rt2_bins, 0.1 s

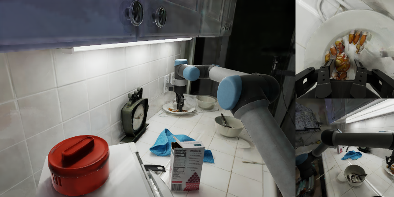R 658 530 34, 0 -5 -100, 95 31 -1, 41. Camera -467 455 500, 91 23 -34, 25 -97 2

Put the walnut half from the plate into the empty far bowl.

0 128 128 128 128 128 128 137
